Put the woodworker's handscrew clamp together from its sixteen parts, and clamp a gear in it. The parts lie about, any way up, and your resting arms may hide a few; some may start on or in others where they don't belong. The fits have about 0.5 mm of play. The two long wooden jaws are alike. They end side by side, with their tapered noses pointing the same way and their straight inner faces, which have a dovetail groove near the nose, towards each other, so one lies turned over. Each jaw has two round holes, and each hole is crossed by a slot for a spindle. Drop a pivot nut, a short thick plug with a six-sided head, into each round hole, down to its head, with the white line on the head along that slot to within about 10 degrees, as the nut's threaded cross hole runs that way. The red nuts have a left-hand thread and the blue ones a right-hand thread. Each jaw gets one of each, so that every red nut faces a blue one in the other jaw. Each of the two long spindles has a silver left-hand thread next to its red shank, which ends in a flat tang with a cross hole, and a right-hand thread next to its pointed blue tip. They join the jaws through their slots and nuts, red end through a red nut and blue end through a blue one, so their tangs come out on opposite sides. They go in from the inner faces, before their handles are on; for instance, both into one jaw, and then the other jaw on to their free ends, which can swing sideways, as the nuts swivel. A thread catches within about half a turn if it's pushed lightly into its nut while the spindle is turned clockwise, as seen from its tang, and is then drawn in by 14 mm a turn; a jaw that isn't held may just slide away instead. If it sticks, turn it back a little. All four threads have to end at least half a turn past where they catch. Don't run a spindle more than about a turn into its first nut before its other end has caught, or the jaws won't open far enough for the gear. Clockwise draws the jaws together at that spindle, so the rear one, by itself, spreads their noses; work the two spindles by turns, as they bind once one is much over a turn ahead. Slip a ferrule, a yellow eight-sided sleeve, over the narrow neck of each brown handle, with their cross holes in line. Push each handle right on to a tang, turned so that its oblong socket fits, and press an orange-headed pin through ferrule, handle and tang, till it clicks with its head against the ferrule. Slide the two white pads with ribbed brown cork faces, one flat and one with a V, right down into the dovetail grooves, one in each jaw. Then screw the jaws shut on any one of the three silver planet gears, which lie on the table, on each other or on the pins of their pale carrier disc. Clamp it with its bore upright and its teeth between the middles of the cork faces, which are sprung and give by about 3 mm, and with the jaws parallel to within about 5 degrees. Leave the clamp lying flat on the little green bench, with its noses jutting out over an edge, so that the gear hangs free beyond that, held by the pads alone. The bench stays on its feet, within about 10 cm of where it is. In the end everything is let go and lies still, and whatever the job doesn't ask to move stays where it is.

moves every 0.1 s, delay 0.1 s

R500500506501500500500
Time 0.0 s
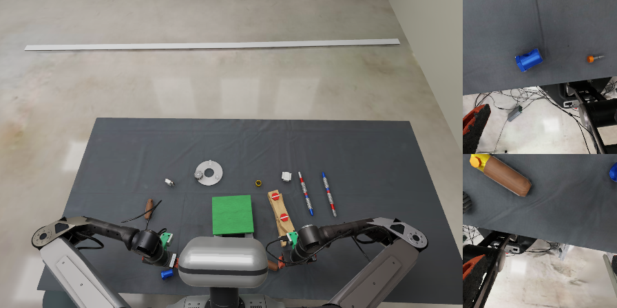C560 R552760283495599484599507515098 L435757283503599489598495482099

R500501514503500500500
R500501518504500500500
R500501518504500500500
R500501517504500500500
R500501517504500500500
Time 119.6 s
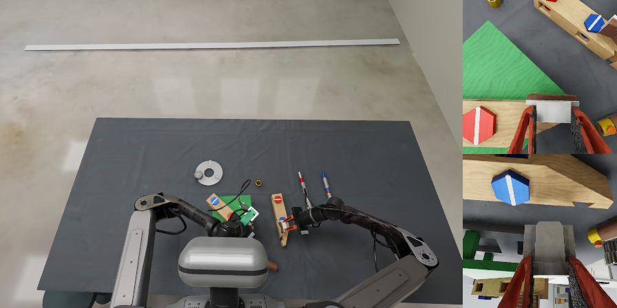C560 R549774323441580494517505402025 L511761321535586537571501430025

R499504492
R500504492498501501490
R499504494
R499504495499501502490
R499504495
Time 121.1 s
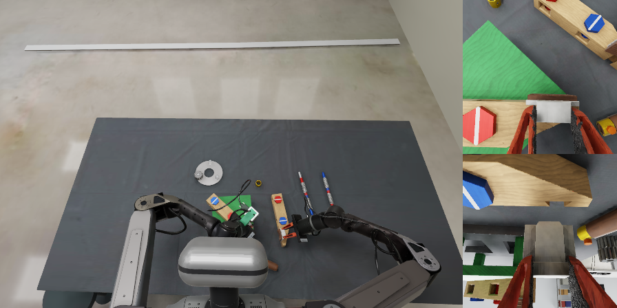C560 R547777316437577492514502401025 L511761321535586537571501430025

R500503498500501500490
R500503498
R500503497499501501490
R500503497
R500503497
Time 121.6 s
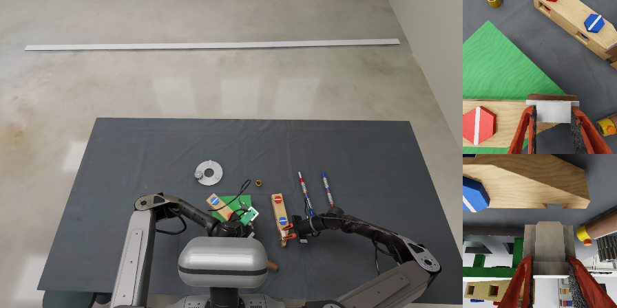C560 R547777315436577493513501401025 L511761321535586537571501430025

R500503498
R500502499
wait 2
R500503500 L500503500
R500504500 L499506500
R500505500 L499507499
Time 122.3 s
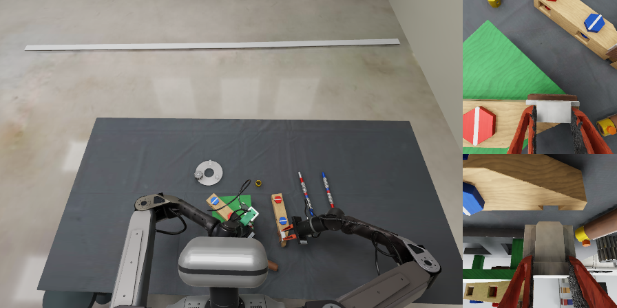C560 R547778315436576492512501401025 L511761321535586537571501430025

R500504501 L499506500
R500504501 L499506500
R500504501 L499506500
R500504500 L499505500
R500503500 L499505500
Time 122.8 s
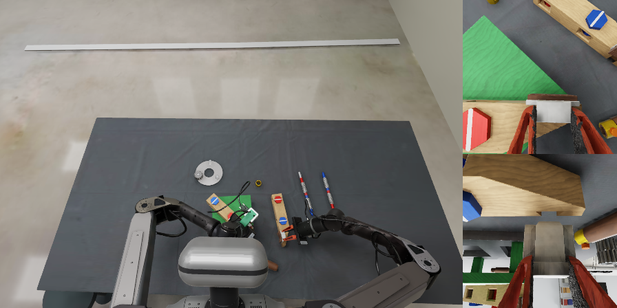C560 R548779314436576492512500401025 L511764321535586537571501430025

R500503500 L499504500
R500503501 L499504500
R500503501 L499503500
R500502501 L499503500
L499504500
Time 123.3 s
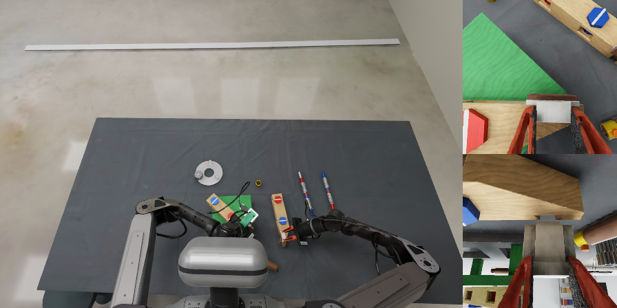C560 R548780314436576492512500401025 L511765321535586537571501430025

L499504500
L499503500
L499503500
L499504500
L499504500
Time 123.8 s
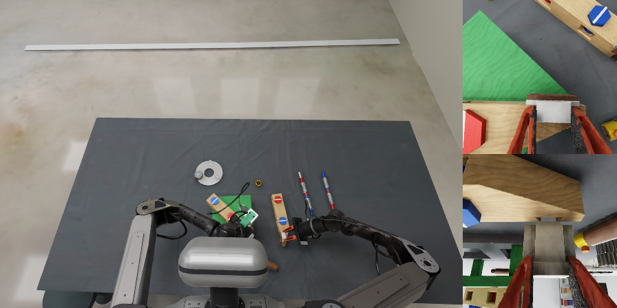C560 R548781314436577493512500401025 L511767321535586537571501430025

L499503500
L499503500
L499503500
L499502500
hold
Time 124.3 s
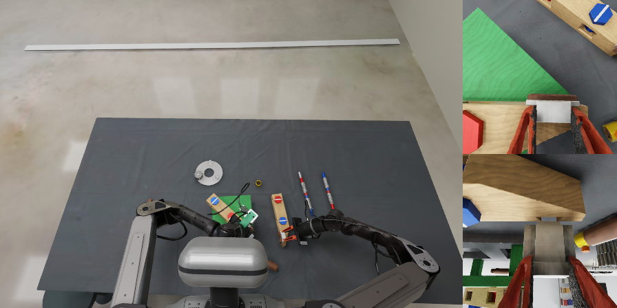C560 R548781314436576492512501401025 L511768321535586537571501430025

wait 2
R500501500 L499501500500500500514
R500502500 L499501500500500500514
R500503500 L500500500500500500512
R501502500
R502502499
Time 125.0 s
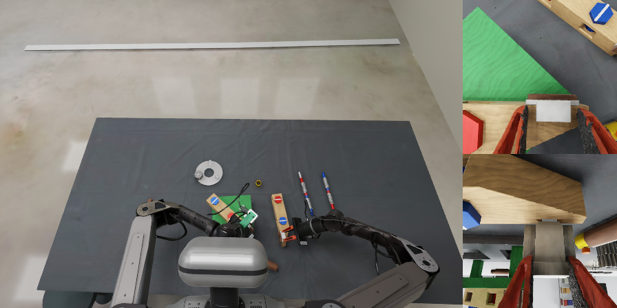C560 R548781315436576493512501401025 L511768321535586537571501430038

R502501499
R502500500
R503500500
R503501500
R501502500
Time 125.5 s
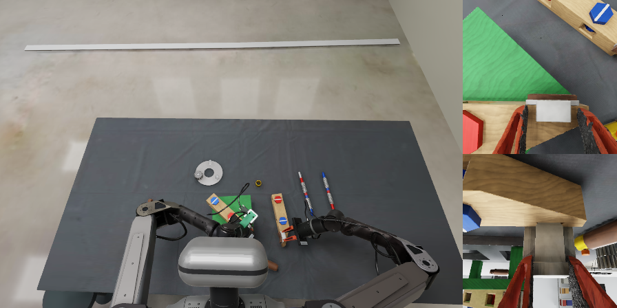C560 R548782315436577493513501401025 L511768321535586537571501430038

R500502500
hold
R500502500
R500503500
R500503500
hold
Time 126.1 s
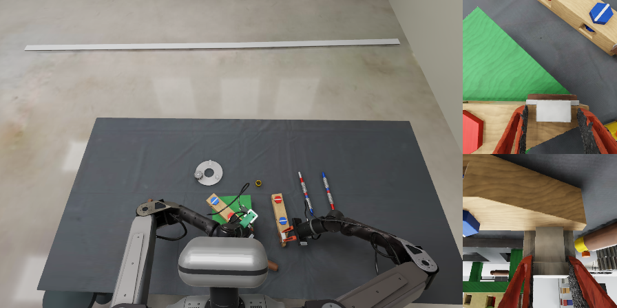C560 R548783314436576492513501401025 L511768321535586537571501430038

hold
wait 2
R500503500
R500505500
R500506500
R500506500
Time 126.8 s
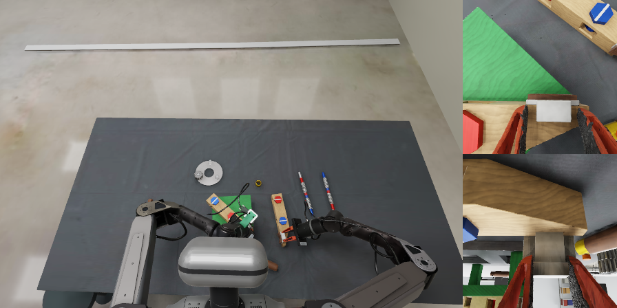C560 R548784314436576492512501401025 L511768321535586537571501430038

R500505500
R500505500
R500504500
R500504500
R500503500
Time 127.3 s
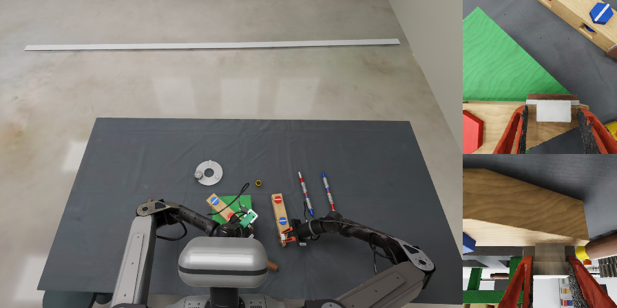C560 R548787314436576492512500401025 L511768321535586537571501430038

R500503500
R500503500
R500503500
R500503500
R500503500
